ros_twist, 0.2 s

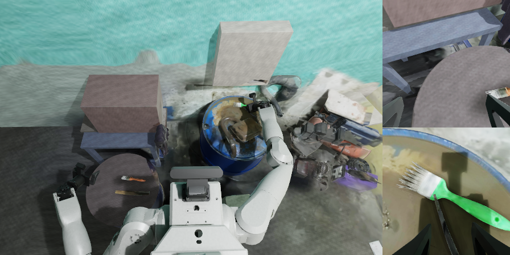R 857 -460 109, 60 22 -77, 36 -93 1, 43. L 344 592 193, 77 -29 -57, -35 -94 0, 89. Camera -80 38 1438, 50 -3 -87, -2 -100 2

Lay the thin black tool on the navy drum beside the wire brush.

right_twist: {linear: {x: 0.025, y: 0.017, z: -0.086}, angular: {x: 0.01, y: 0.02, z: 0.01}}
right_gripper: {position: 0.045}
left_twist: {linear: {x: 0.000, y: 0.000, z: 0.000}, angular: {x: 0.00, y: 0.00, z: 0.00}}
left_gripper: {position: 0.089}
